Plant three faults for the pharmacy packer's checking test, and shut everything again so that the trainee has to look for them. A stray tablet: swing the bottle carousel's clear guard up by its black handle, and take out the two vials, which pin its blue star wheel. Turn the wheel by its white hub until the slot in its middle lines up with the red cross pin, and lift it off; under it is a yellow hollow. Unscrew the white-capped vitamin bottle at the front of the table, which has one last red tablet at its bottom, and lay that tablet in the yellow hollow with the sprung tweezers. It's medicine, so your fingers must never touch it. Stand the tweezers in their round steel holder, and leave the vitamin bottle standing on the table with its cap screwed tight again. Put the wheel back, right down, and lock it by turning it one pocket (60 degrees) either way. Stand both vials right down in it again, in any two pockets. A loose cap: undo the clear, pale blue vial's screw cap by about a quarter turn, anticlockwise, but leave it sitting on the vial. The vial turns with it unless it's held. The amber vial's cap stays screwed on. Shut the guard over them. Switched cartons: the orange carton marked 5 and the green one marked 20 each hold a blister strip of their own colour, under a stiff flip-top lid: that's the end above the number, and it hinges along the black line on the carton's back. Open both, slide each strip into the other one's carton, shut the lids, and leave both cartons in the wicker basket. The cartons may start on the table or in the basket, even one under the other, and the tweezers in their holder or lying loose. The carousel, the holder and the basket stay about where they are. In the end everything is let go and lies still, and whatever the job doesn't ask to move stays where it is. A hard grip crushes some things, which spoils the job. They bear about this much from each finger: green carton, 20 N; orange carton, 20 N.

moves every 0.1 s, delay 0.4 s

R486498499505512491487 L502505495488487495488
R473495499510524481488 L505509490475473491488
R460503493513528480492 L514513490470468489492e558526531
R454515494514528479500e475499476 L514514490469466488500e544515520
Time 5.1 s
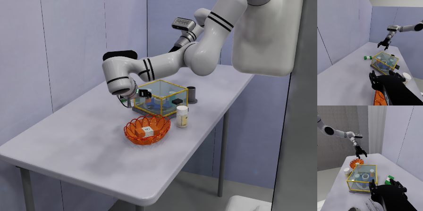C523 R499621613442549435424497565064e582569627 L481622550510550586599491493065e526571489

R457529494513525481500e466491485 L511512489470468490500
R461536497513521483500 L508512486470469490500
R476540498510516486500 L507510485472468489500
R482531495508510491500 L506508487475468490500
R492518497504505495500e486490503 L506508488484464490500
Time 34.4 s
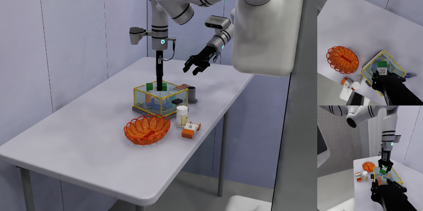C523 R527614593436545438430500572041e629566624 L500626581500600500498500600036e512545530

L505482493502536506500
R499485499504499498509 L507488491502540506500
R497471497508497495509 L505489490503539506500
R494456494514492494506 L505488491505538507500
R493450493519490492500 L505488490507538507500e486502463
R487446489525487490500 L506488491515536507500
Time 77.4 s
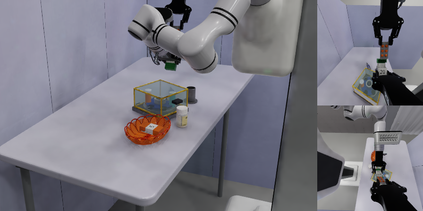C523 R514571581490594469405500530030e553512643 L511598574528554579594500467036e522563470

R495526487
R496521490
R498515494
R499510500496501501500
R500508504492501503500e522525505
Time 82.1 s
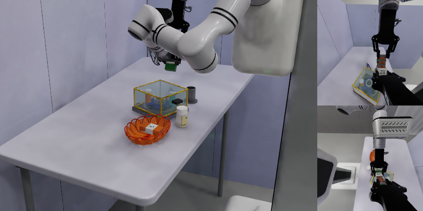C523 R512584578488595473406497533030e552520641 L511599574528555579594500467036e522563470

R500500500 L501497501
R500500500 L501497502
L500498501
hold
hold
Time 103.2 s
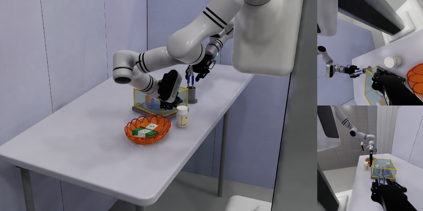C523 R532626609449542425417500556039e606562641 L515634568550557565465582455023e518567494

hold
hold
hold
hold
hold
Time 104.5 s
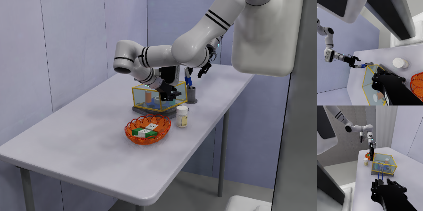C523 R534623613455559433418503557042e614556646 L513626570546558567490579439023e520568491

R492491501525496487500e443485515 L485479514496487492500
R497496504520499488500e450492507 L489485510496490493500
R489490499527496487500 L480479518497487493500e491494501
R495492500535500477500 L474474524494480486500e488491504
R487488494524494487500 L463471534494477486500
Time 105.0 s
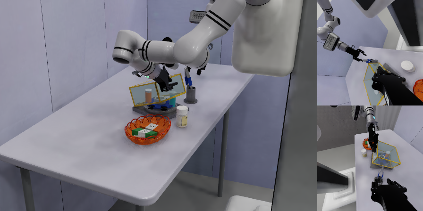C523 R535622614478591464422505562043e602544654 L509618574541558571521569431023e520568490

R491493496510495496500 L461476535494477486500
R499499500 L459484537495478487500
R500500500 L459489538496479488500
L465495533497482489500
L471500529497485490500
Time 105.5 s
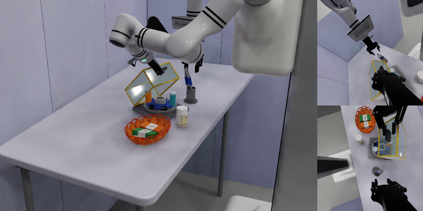C523 R532619613500600499421500561043e570539651 L499608585532557576554555436022e516565494

L479503522498488492500
L484504518498490494500
L491495499499495496508
L495486483499499499508
L493482474500500500506
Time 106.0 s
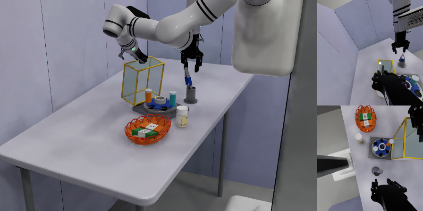C523 R531619613500600500420500560043e569539650 L480605603517557580583535458022e510559504

L493483473
L496490483
L498496493
hold
hold
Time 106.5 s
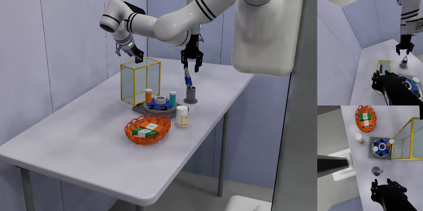C523 R531619613500600500420500560043e569539650 L477600598516557581586532461030e509558503

hold
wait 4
R498484494499515501500 L512501487503490495527
R496469489499529501500 L524502475506480491527
R484465481499535502500 L538515460505478490517
R476469477500540501500 L543518454505480490500
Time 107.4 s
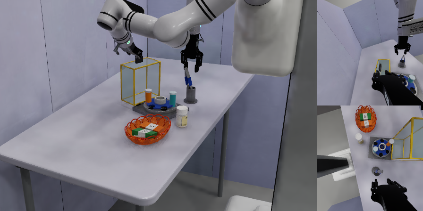C523 R531619613500600500420500560043e568539649 L477598595516557581586532461030e511559499

R464480471499542502500 L544522452505482491500e587523463
R457490468499541503500 L543525452504484491500e588509466
R451506468501541505500 L540528453504484492500
R448516468502540507500 L538532454504484492500
R451530472503537507500 L537537458504485491500e573480490
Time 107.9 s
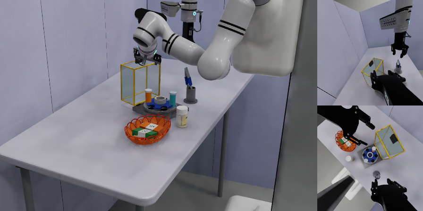C523 R524606606498600499471500596043e559536643 L492600579497549587597522491056e538575485

R454537475503535507500 L534540460504485492500e559476491
R465538482502529506500e491513454 L531548461503486493500
R473534486502522505500 L528552465504486492500
R486519493501512502500 L521544475504489493500
R495505495 L516536482503491495500e503498498
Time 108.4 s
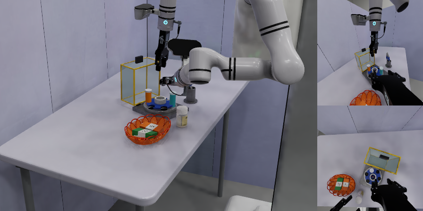C523 R499613593490599506546499589043e546538623 L512616557482544588598511515056e577573475

L507518493502495498500e499498494
L502507496
hold
hold
hold
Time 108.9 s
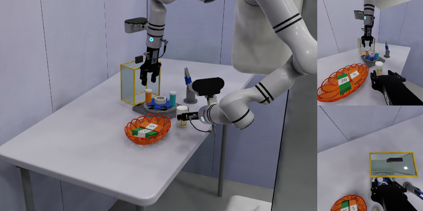C523 R490623588487599511568500574043e543541609 L524638543470543585594500533056e588568476

R499508500
R498516500
R500518500
R500515500
R500513500
R500513500
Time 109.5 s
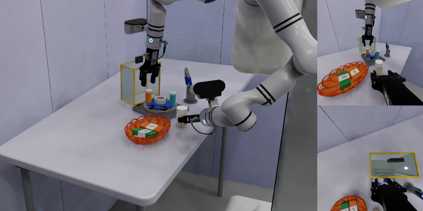C523 R489626588487598512568500573043e543542609 L523638543470542585594500534056e588568475

R501508500500499500472e499498501
R501503500500499500472e498496503
R499498500500500500482
R498498500500500500491
R499499501500500500491
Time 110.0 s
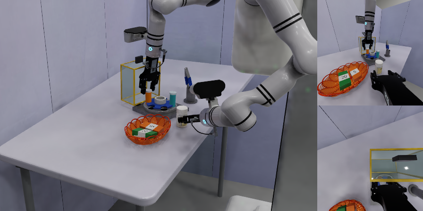C523 R489632588487599512568500574039e544544607 L523638543470542585594500534056e588568475

R499499500500500501491
hold
hold
hold
hold
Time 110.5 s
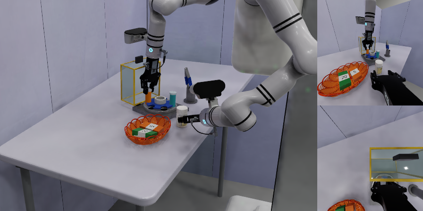C523 R490633588487599511568500574026e543543607 L523638543470542585594500534056e588568475

R499493501
R499487501
R503480503
R510476504
R527489518
R541504531
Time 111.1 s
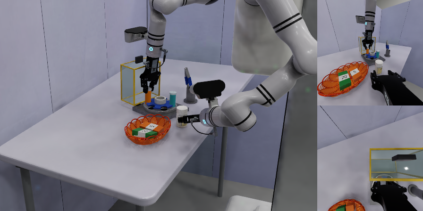C523 R489631589487598512567500574026e544543609 L523638543470542585594500534056e588568475

R548515546e532518553
R543515550e537515550
R533516553
R523516554
R511517539
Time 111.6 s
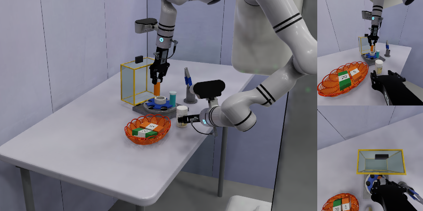C523 R500626596486598511567501575026e549545622 L523638543470542585594500534056e588568475

R505519522
R502516506
R503512502
R502506497500500499519
R502503498500500499519
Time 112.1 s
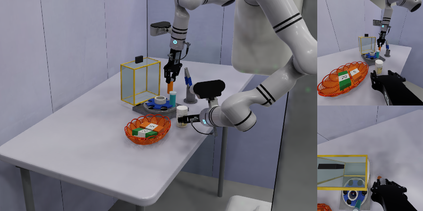C523 R511633618486598512567500574026e564549640 L523638543470542585594500534056e588568475

R502501498500500499515
R502501498
R502501498
R502501498
R502501499
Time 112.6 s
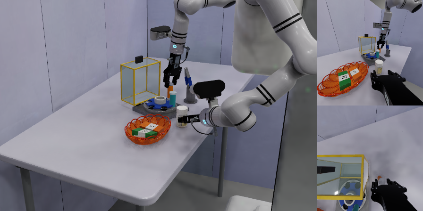C523 R512637619487598512568500574042e565550640 L523638543470542585594500534056e588568475

R502501499
hold
hold
hold
hold
R500487496499495500500
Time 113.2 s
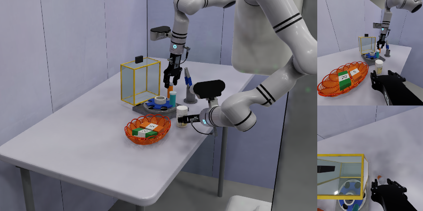C523 R512637619487598512568500574044e565550639 L523638543470542585594500534056e588568475

R500474492499491499500
R497476482499477497500
R498486472498463494500
R499491465497460493500
R497491467497461494500
R498491465498460495500e481494481
R498491464500459496500e481496478
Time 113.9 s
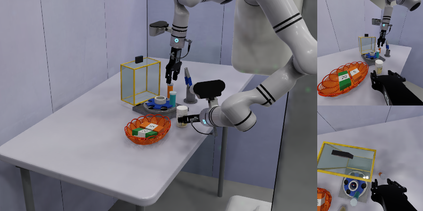C523 R513630613489599507546499589044e562546640 L523638543470542585594500534056e588568475

R499492463500459497500
R499492463500459499500
R499492466501461499500
R499492466501462499500
R498495480500479500500
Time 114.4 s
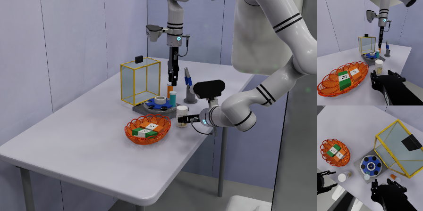C523 R512627596498600500473500596044e552542632 L523638543470542585594500534056e588568475

R499498493500495500500
R499499501
R499499501
hold
hold
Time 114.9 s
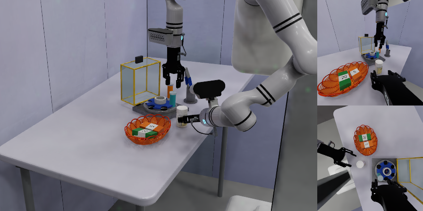C523 R512624582500600499426501568044e545538623 L523638543470542585594500534056e588568475

R499508500
R500516500
R501518500
R501515499
R500513500
R500513500
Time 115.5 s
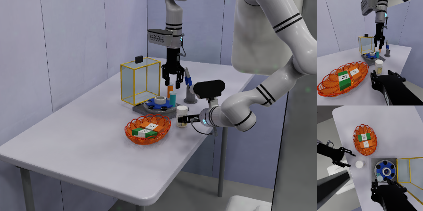C523 R512625582500600500426500568044e545538623 L523638543470542585594500534056e588568475

R500508500500500500472
R500503500500500500472
R500500500500500501482
R500500500500500501491
R499500501500500500491
